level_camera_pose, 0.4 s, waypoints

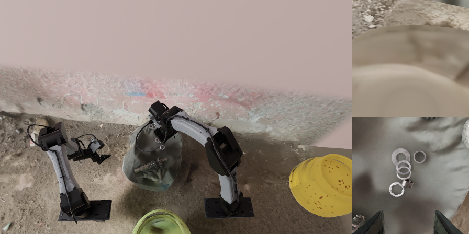R -32 891 461, -14 98 16, 74 -1 67, 44. L -413 1208 523, 64 61 47, 61 -3 -79, 96. Camera 1232, 2 84 54, 100 -3 0
R492723365486598516574499567044 L397802381564561547561497421096

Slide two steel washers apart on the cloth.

R489724365486598516572499570044 L391792376559568544561499421098
